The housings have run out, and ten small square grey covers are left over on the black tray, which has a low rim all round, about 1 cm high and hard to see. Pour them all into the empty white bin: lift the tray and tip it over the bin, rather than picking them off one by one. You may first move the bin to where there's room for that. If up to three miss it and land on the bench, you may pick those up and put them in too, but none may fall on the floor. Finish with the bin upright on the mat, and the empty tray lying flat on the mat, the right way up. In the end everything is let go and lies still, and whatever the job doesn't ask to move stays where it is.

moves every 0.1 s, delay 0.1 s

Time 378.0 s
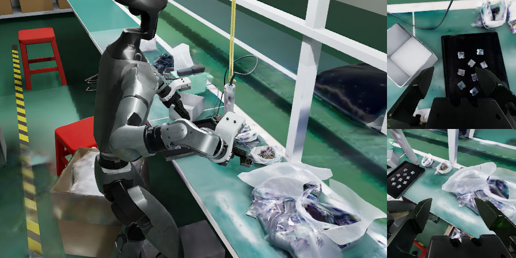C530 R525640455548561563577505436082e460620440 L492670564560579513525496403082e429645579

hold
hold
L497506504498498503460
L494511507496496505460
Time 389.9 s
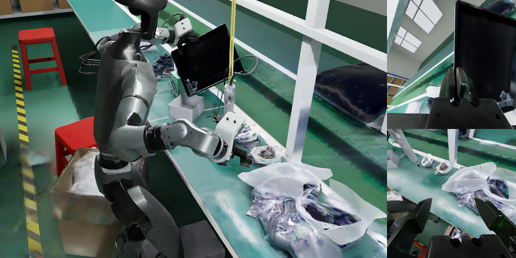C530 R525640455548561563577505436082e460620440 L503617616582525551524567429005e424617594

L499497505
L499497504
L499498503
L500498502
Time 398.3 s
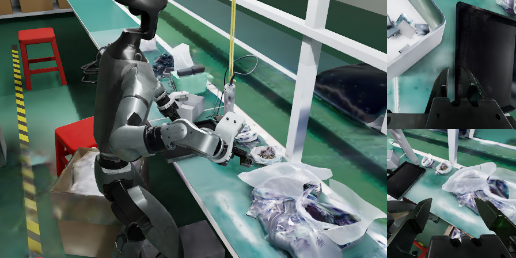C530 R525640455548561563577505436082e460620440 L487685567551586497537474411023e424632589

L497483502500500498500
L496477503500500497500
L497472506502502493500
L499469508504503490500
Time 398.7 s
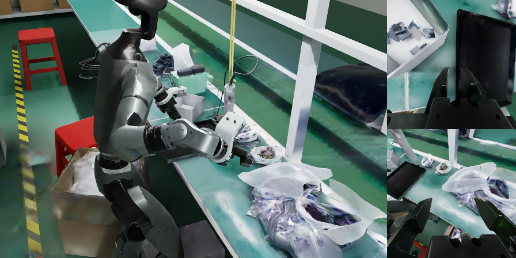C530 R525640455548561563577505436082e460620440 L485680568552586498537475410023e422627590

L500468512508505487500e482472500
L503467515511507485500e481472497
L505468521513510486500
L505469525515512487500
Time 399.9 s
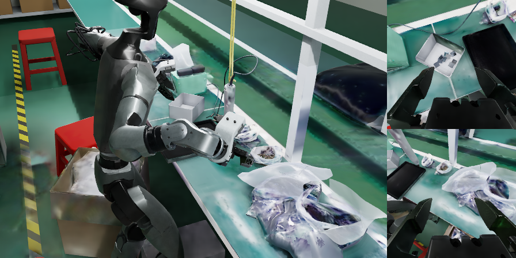C530 R525640455548561563577505436082e460620440 L480661586565576503504500400081e409606587

L499500503
L499500502
L499500502
hold
hold
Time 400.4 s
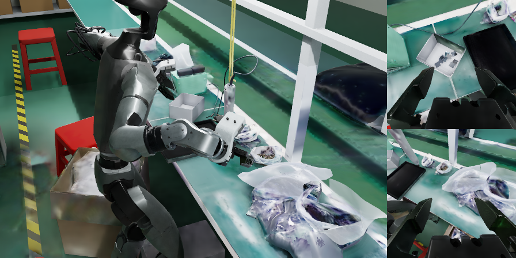C530 R525640455548561563577505436082e460620440 L480661586564576503504501400081e409605587

hold
L500497508500502500500
L500495515500504501500
L499490528501508502500
L500486536501511502500
L500483543502513502500
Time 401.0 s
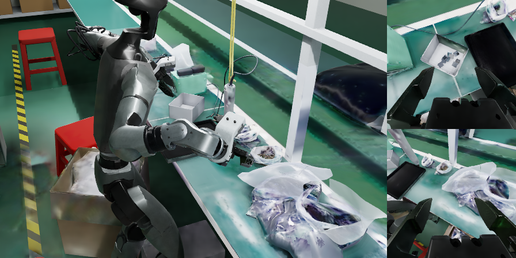C530 R525640455548561563577505436082e460620440 L480659591563577498498499400081e410605587

L500482544502513502500
L499484538502510502500
L500487531502508501500
L501492518501505500500
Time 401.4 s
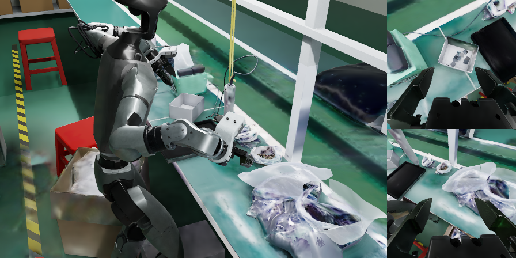C530 R525640455548561563577505436082e460620440 L479654604560579489484498401081e413602589

L501495509
L501497503
L501498502
L502498502
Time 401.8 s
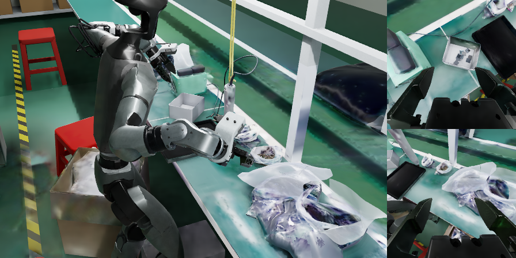C530 R525640455548561563577505436082e460620440 L479653607559580487481498402081e414602590

L502498502
L502498501
L502498501
L501499501
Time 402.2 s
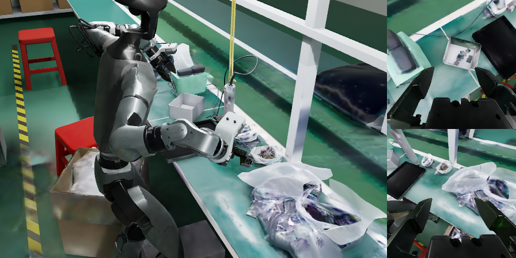C530 R525640455548561563577505436082e460620440 L479653607559580488481499402081e414602590

hold
hold
hold
hold
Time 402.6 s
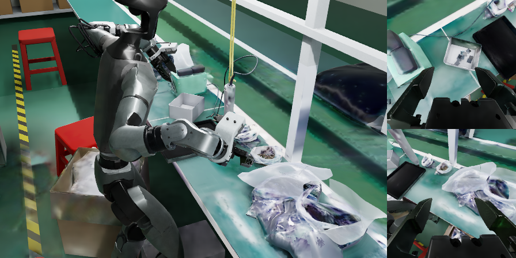C530 R525640455548561563577505436082e460620440 L479653607559580488481499402081e414602590

hold
hold
hold
hold
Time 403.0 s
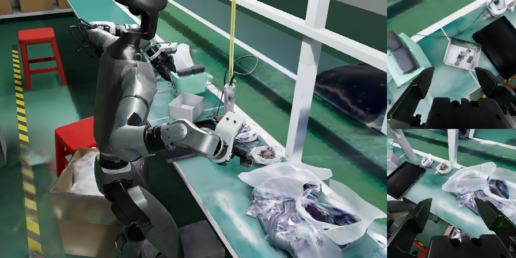C530 R525640455548561563577505436082e460620440 L479653607559580488481499402081e414602590

hold
hold
hold
hold
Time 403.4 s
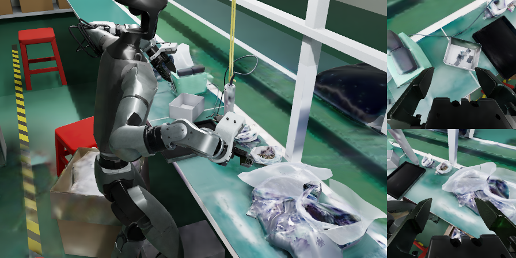C530 R525640455548561563577505436082e460620440 L479653607559580488481499402081e414602590

hold
hold
hold
hold
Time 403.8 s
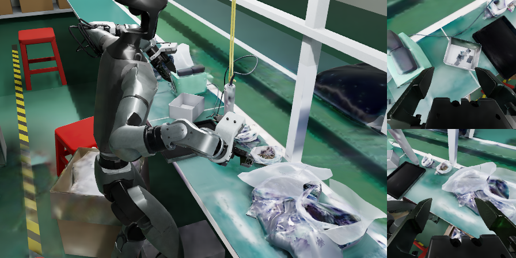C530 R525640455548561563577505436082e460620440 L479653607559580488481499402081e414602590

done
